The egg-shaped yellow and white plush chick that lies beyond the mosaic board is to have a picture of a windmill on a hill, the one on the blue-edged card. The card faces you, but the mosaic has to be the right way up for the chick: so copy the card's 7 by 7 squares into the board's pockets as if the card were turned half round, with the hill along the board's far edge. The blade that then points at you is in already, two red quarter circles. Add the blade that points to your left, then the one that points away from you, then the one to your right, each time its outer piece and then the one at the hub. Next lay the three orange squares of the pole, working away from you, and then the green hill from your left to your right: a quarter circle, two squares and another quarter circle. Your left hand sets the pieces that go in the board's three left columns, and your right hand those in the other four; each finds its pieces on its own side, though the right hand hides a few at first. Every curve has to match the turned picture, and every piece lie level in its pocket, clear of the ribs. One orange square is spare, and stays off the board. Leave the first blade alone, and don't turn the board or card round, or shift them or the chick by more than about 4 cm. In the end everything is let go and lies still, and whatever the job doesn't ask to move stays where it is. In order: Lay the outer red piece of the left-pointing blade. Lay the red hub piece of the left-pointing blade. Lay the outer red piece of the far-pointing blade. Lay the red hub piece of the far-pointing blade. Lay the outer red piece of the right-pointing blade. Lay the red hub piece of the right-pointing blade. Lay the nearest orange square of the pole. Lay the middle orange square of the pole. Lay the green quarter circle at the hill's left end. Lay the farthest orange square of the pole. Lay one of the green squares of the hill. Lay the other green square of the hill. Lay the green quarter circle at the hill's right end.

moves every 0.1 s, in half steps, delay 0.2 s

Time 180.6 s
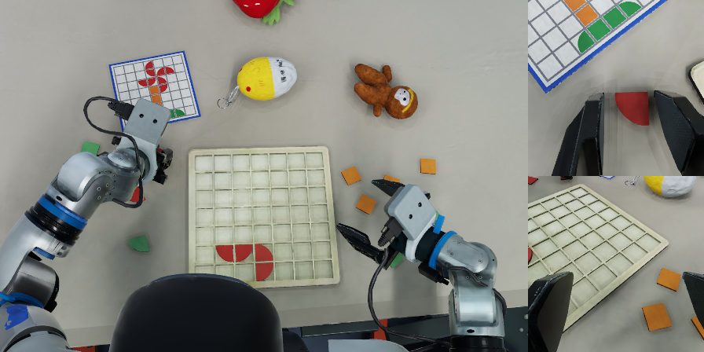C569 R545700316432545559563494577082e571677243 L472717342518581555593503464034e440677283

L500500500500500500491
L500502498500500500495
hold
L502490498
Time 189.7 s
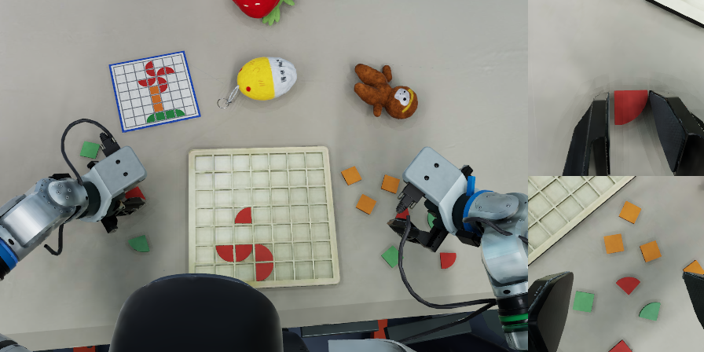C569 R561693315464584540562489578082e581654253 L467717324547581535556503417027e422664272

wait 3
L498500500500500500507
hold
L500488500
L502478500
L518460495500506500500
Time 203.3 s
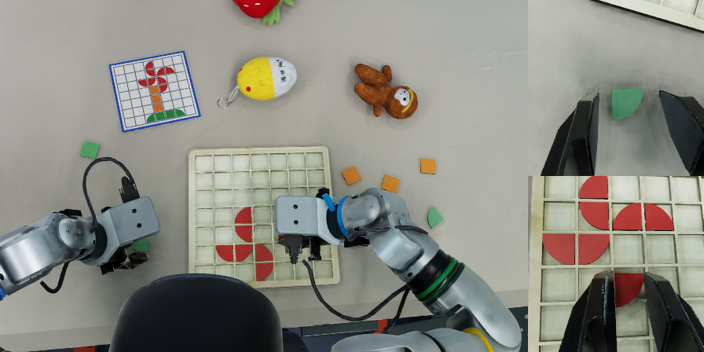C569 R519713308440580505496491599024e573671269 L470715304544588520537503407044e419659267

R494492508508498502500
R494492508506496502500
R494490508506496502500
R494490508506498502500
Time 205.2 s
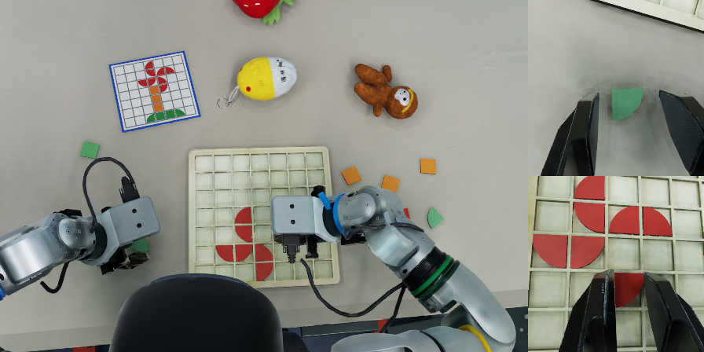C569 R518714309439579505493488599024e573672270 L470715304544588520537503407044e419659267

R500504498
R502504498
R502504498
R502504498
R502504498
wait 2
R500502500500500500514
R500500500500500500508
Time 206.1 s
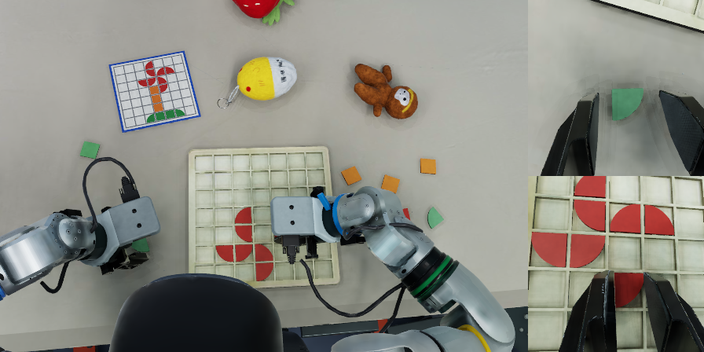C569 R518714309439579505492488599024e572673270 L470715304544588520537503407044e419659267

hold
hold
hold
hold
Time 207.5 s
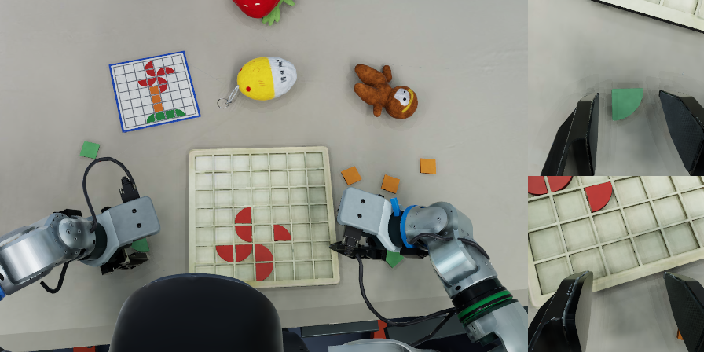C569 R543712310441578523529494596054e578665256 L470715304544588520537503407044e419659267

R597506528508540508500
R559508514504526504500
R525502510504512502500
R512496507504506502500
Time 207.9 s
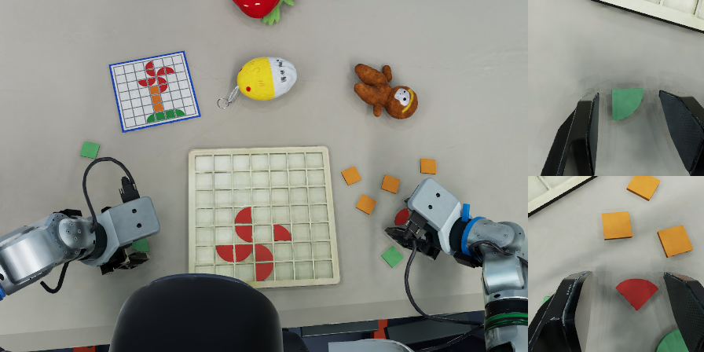C569 R564714316448573544558492581054e578666252 L470715304544588520537503407044e419659267

R506494506
R504494504
R504494504
R504494504
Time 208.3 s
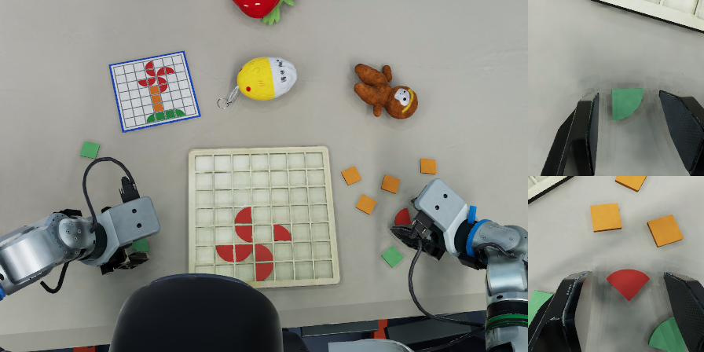C569 R566714316449572546560492579054e578667252 L470715304544588520537503407044e419659267

R502496502
R502496502
hold
hold
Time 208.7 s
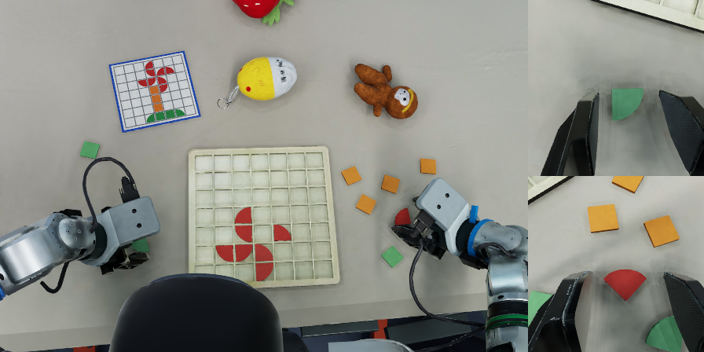C569 R567714317449572547561492579054e578667252 L470715304544588520537503407044e419659267

hold
R500508500498498498491
R500518500498498498491
R498520498498498498495
R498520494
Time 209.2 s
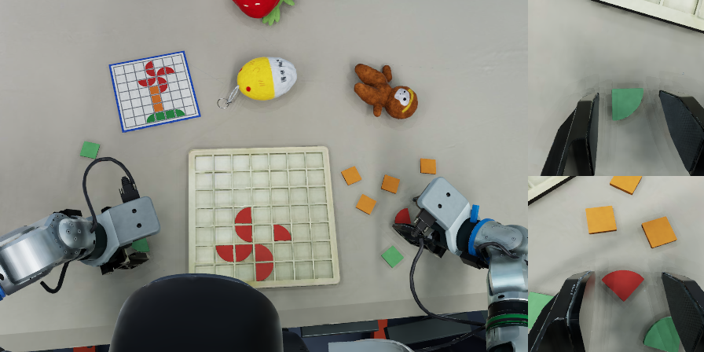C569 R567713317448571548561492579049e578667252 L470715304544588520537503407044e419659267

R498514496
R500510498
R498506498
R498506498
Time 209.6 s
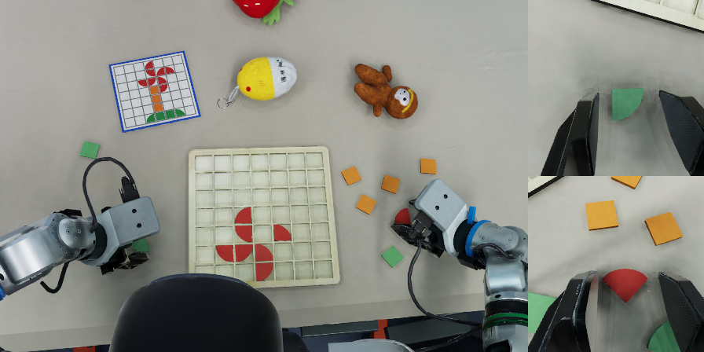C569 R567715317448571547561492579046e577668253 L470715304544588520537503407044e419659267

R498506498500498500491
R498506496500498500491
R498506498500498500487
R498504498498498500491
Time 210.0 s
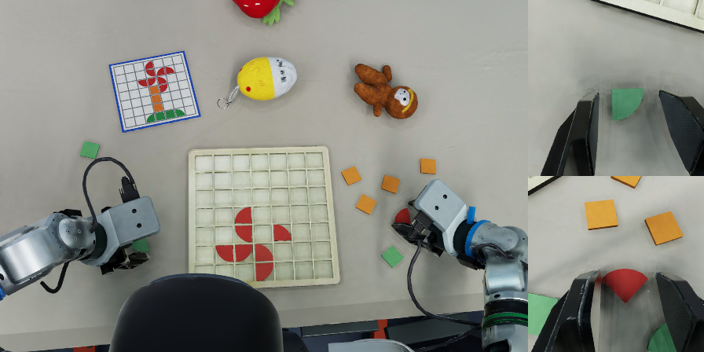C569 R567716317448571547561492579040e577669253 L470715304544588520537503407044e419659267

R500504498498500500495
hold
R500492498
R500480498
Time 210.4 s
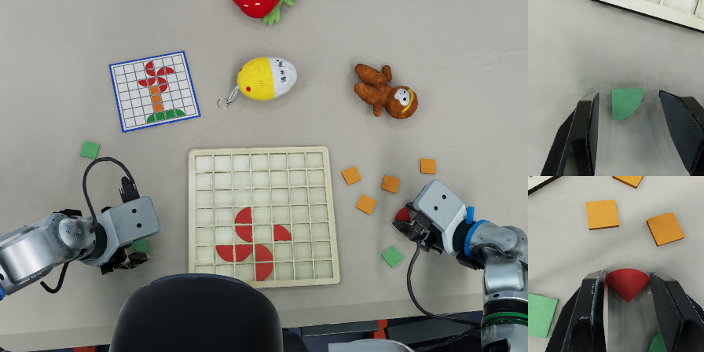C569 R566716317448571547560492580033e577669253 L470715304544588520537503407044e419659267

R484466497500502500506
R468450500
R424456497504502502500
R388468493504504502500
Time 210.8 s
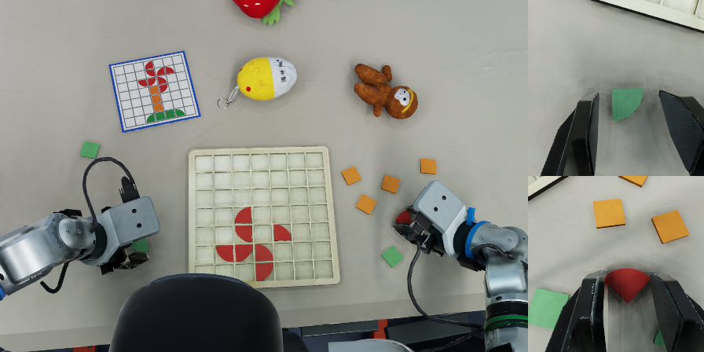C569 R565714315449573545560493579033e578667251 L470715304544588520537503407044e419659267

R353480485504506502500
R339486478502506502500
R333496470498506502500
R334504464496504500500
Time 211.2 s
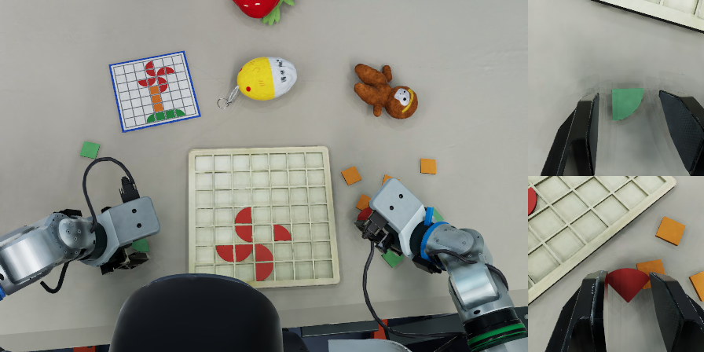C569 R546709315451572549563491577033e577667249 L470715304544588520537503407044e419659267

R362518460492502498500
R392528458492500496500
R442534468492498494500
R467528480496496496500e491508510
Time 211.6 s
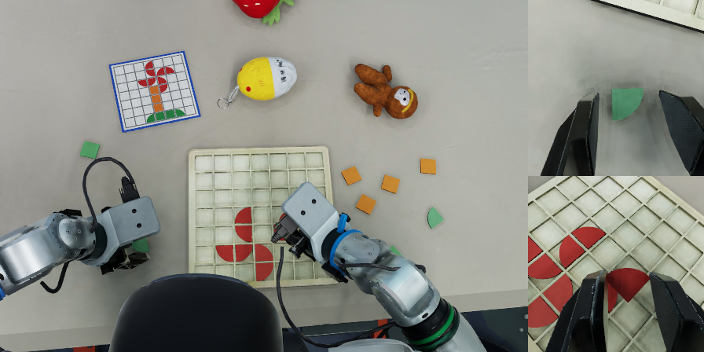C569 R519708312451570553567491574033e569681258 L470715304544588520537503407044e419659267

R489520489e510490505
R488514493
R488504495
R492502496
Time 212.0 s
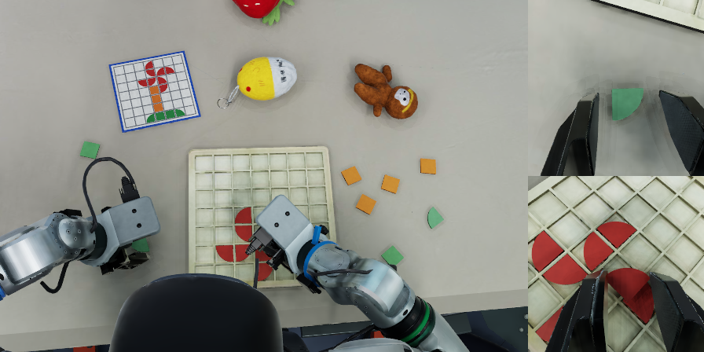C569 R514713309454572551567490574033e566684260 L470715304544588520537503407044e419659267

R494500496
R494500496
R494500496
R494500498
R496500498
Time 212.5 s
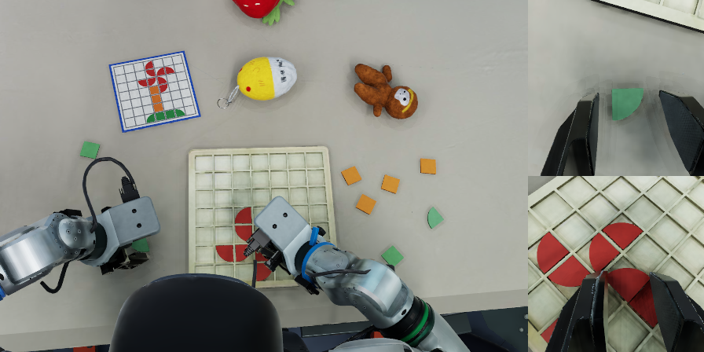C569 R513713309453572550566492575033e566684259 L470715304544588520537503407044e419659267

hold
hold
hold
hold
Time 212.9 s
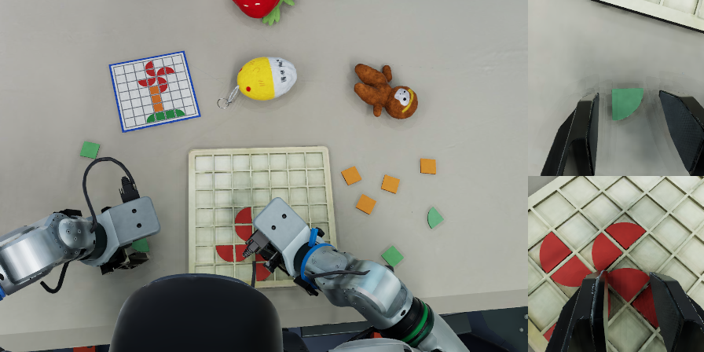C569 R513713308452572550566492575033e566684259 L470715304544588520537503407044e419659267

R500500502
R500504502500502500500
R500506502
R500506502
R502506502
hold
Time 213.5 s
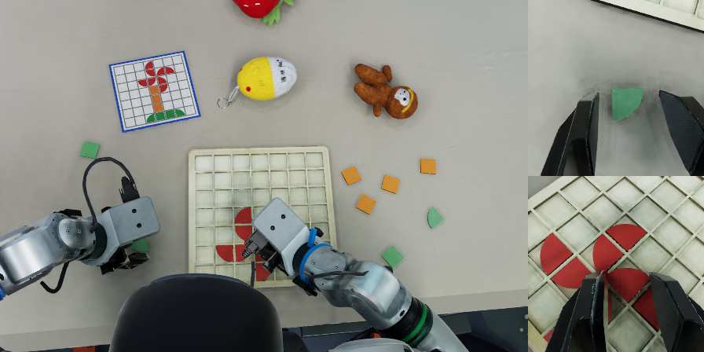C569 R513714309452572550566492575033e566684259 L470715304544588520537503407044e419659267

hold
hold
hold
hold
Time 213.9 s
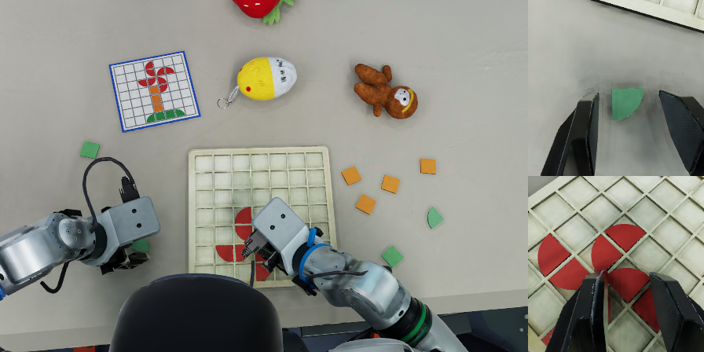C569 R513714309452572551566491574033e566684259 L470715304544588520537503407044e419659267

hold
hold
hold
R500500500500500500514
R500500500500500500508
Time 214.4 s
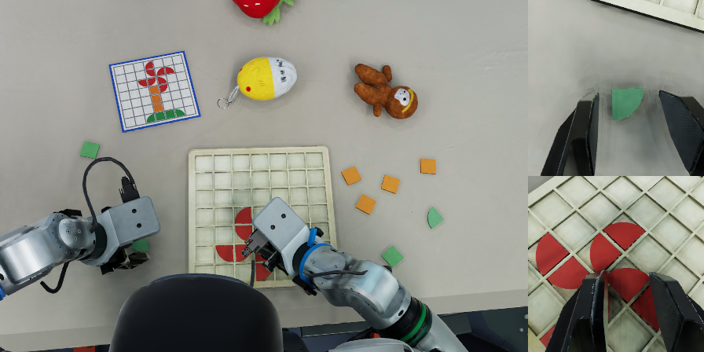C569 R513714309453572551567492574033e566684259 L470715304544588520537503407044e419659267

hold
hold
hold
hold
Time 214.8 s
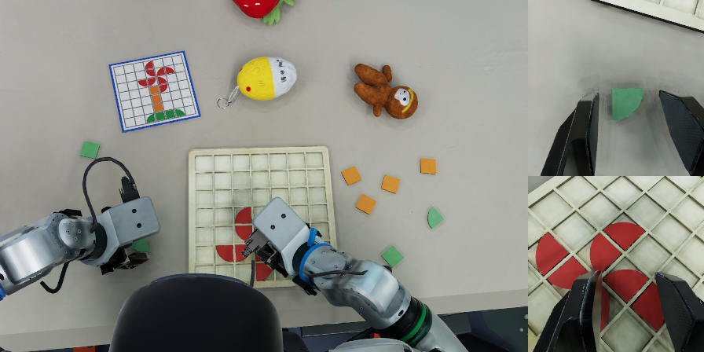C569 R513714309453572551567492574041e566684259 L470715304544588520537503407044e419659267

R500490500
R500482500
R506468500
R508460502500496500500
R527468510498494498504e533462516
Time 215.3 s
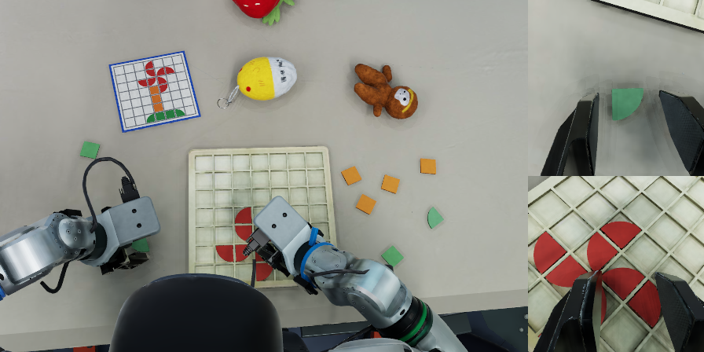C569 R514713309454573551567491574041e566684260 L470715304544588520537503407044e419659267

R541480512498492498500e550442507
R571492522496488498500
R588492535496484500500
R619498551500482494500
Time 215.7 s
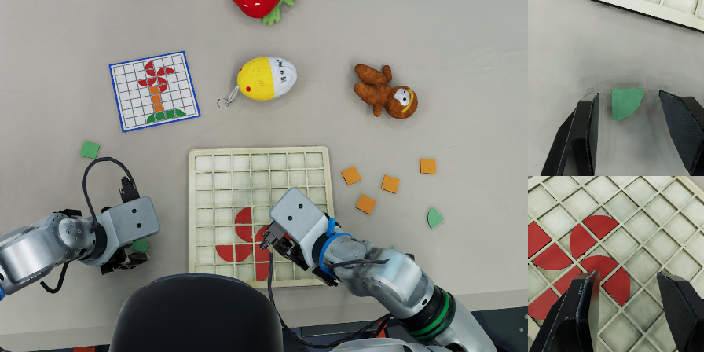C569 R520709310454575547563491577044e571677261 L470715304544588520537503407044e419659267

R627502558502480494500
R621508553504482492500
R613512547504484492500
R578514531502488494500
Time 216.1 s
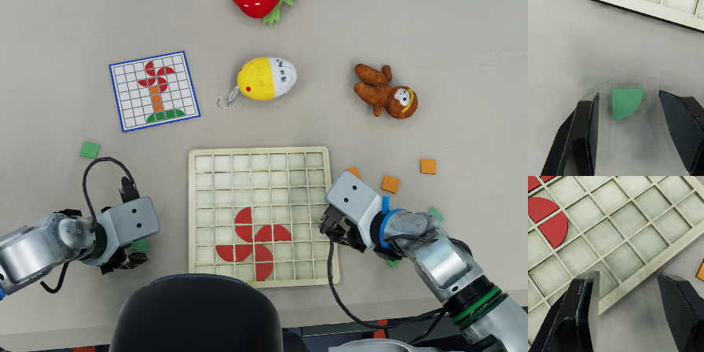C569 R540711316452578539554492584044e579664258 L470715304544588520537503407044e419659267

R551510521504494494500
R521502511
R509496511
R505492510
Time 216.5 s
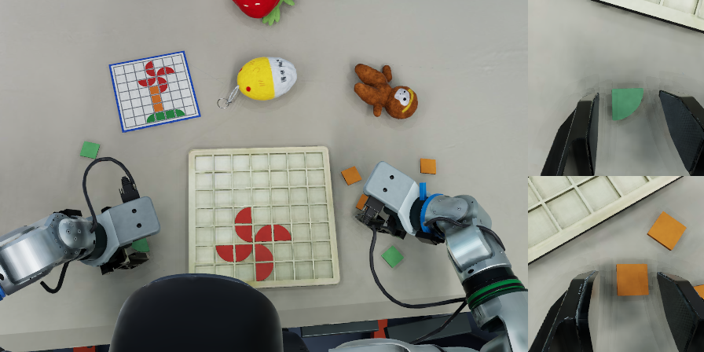C569 R552714320452580536548490587044e579663260 L470715304544588520537503407044e419659267

R503490510
R503490510
R503490510
R503490510
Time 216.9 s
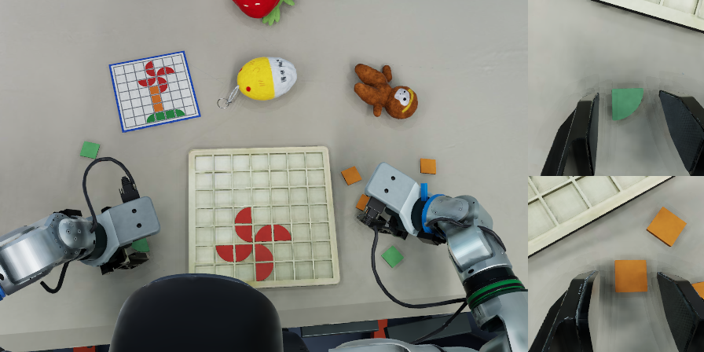C569 R553715320452580536548490587044e579663260 L470715304544588520537503407044e419659267

R504494506
R502496504
hold
hold
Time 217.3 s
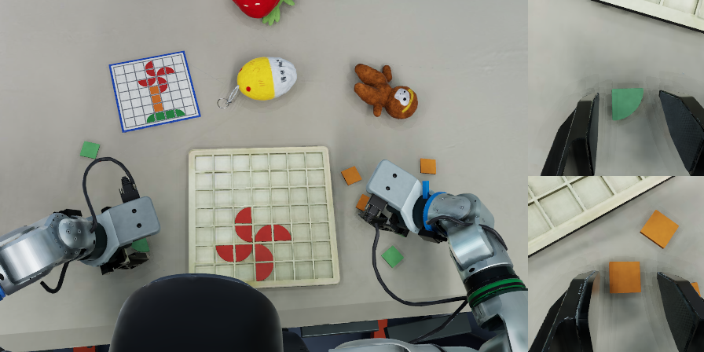C569 R553714321452579537548489587044e579663260 L470715304544588520537503407044e419659267

hold
R500508500500498500492
R500514498500498500492
R498518498498498500495
R498516496
R498512496
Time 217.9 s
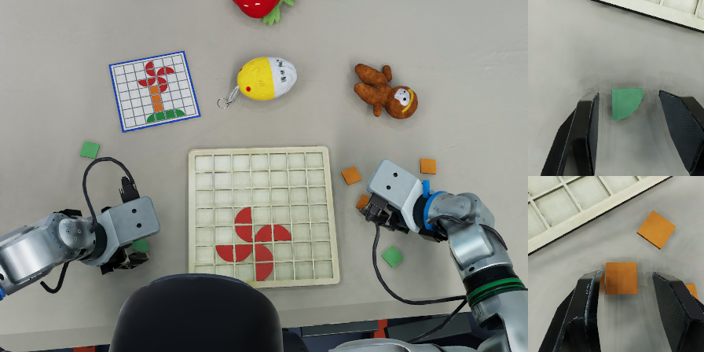C569 R553715322451579538548488587037e578664261 L470715304544588520537503407044e419659267

R500508496
R498506496
R498506496
R496504496500498500491
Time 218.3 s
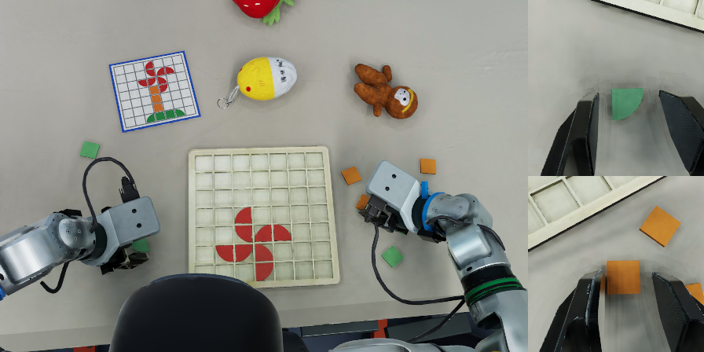C569 R553716322452579537548489587037e578665261 L470715304544588520537503407044e419659267

R498504498500498500491
R498504498500498500487
R500504498498500500491
R500502498498500500495
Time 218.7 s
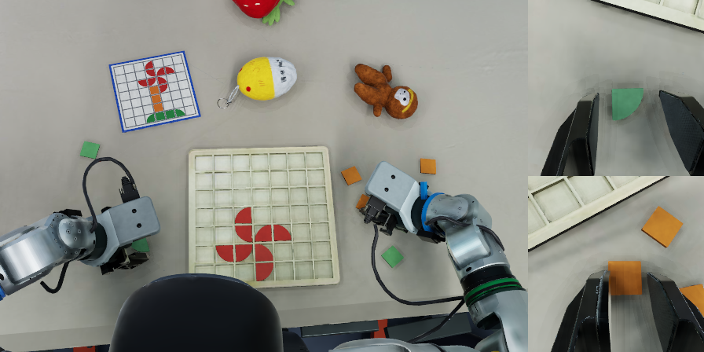C569 R553716322451579537547489587027e578665261 L470715304544588520537503407044e419659267

hold
R500492498
R498480498
R478464495500492500506
R458450498502484502500
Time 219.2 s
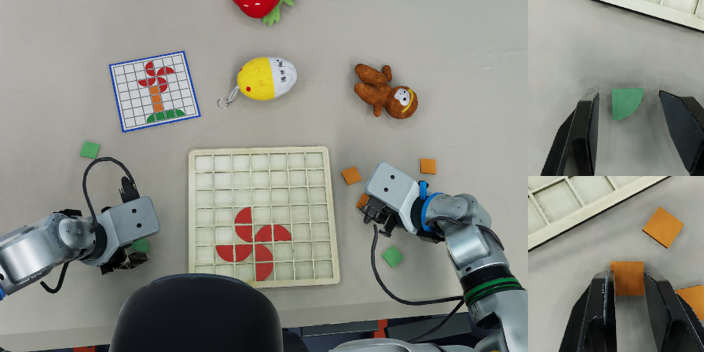C569 R553716321452580536547489588024e578664261 L470715304544588520537503407044e419659267

R412458491502468502500
R377470487502454502500
R353490477500444500500
R351506471498442498500
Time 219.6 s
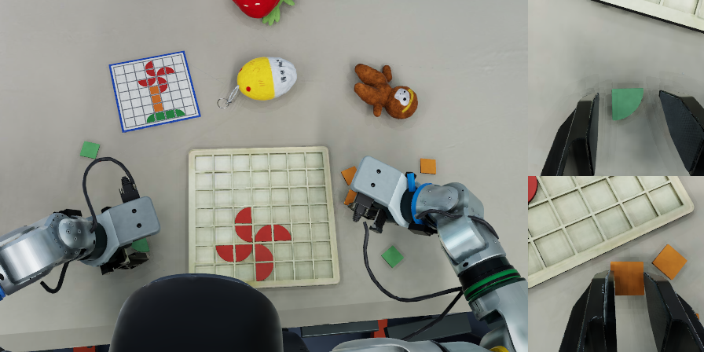C569 R543709321447579530535488593024e578663264 L470715304544588520537503407044e419659267

R378518471496450496500
R401524474496460494500
R445526483498476494500
R475524490500488496500
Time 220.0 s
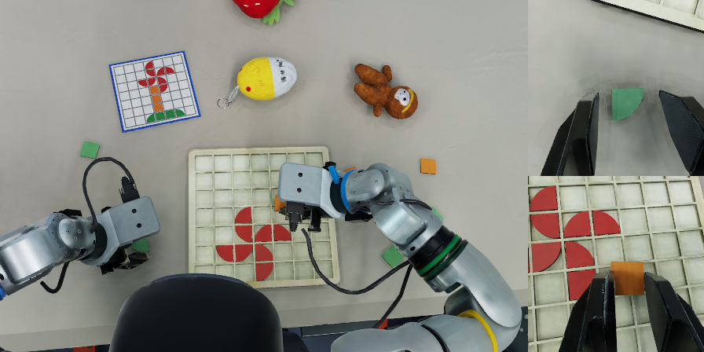C569 R518708318439579511503489599023e572668275 L470715304544588520537503407044e419659267

R496520500
R494512502
R496506502
R496500502
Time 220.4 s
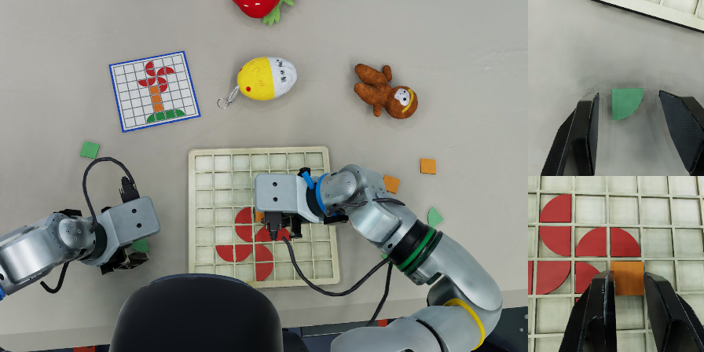C569 R513713315440580505495490599023e569671279 L470715304544588520537503407044e419659267

R496498502
R496496502
R496496502
R496498502
R496498502
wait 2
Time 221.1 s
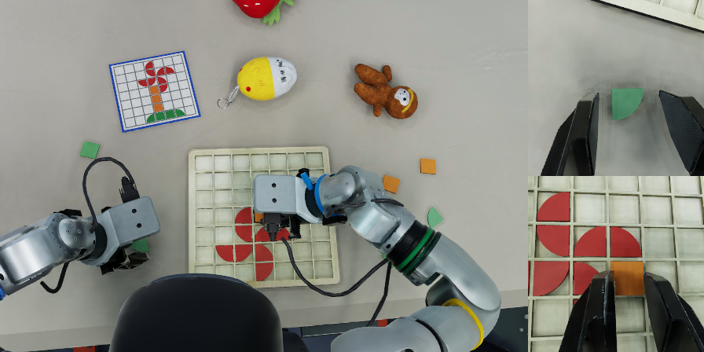C569 R512713316440580505495490599023e569671278 L470715304544588520537503407044e419659267

hold
R500502500
R500504500500498500500
R500504502
R502506500
R502504500
hold
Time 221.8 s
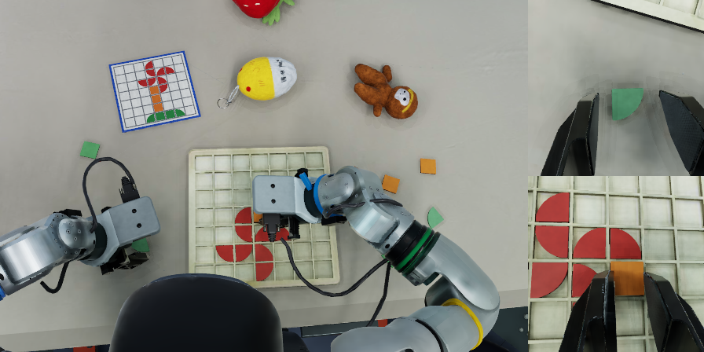C569 R512714316440580505494489599023e569672279 L470715304544588520537503407044e419659267

hold
hold
hold
hold
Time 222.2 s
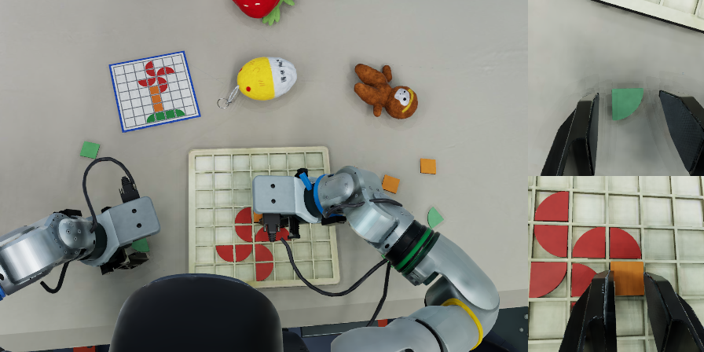C569 R512714316440580505494489599023e569672279 L470715304544588520537503407044e419659267

hold
R500500500500500500514
R500500500500500500508
hold
hold
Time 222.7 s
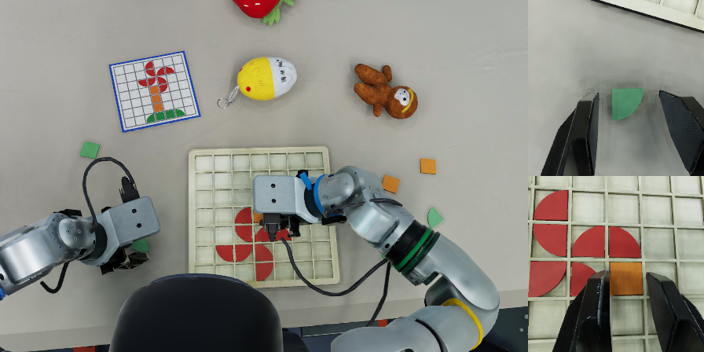C569 R512714316440580505494489599030e569672279 L470715304544588520537503407044e419659267

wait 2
R500492500
R502482500
R510470507500510500500
R519460513500518500500
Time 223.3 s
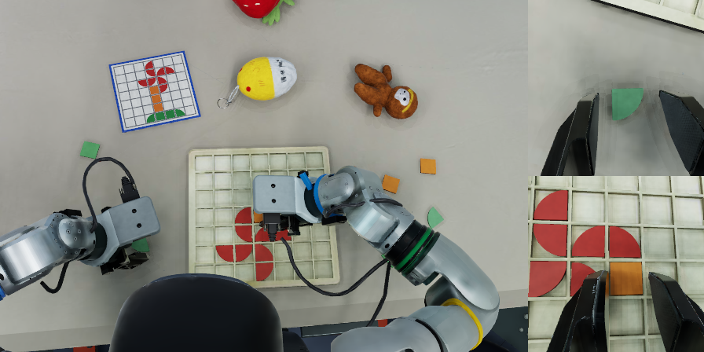C569 R512714316440580505494489599032e569671278 L470715304544588520537503407044e419659267

R541466522500542502514
R562476534500564504514
R584488543502584504508
R593490550502592502500
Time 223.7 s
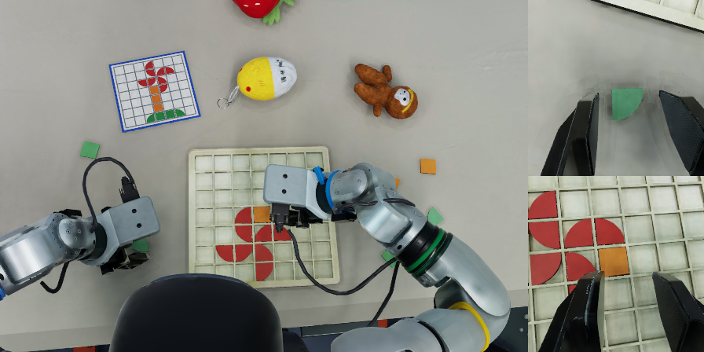C569 R518710318443581515511490599041e571670276 L470715304544588520537503407044e419659267

R601498554504596502500
R601504554504598502500
R595512546502590500500
R590518539500580498500
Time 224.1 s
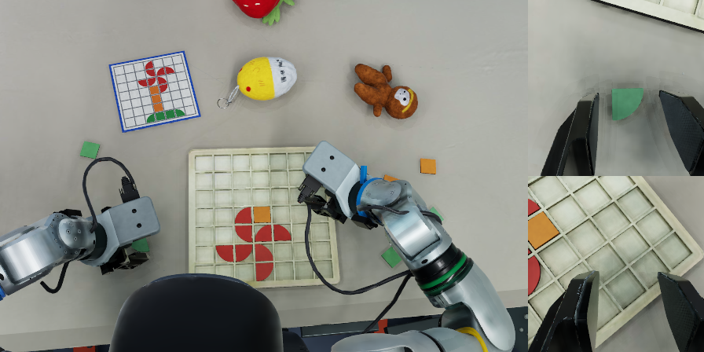C569 R534710326458580544561489578045e572673270 L470715304544588520537503407044e419659267

R565518522498554498500
R543516511498532498500
R524508503498514498500
R510506501
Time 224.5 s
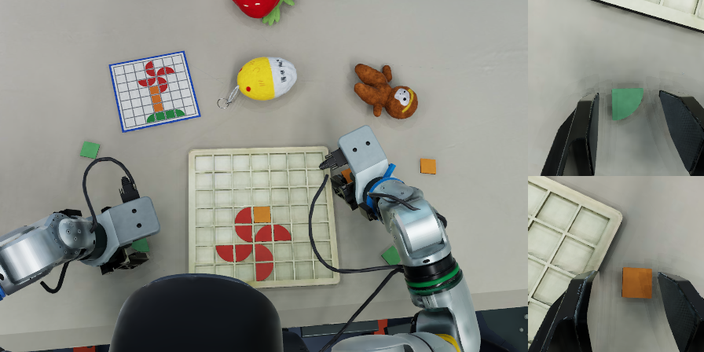C569 R546713333480579558588489546045e567681269 L470715304544588520537503407044e419659267

R504502498
hold
hold
hold
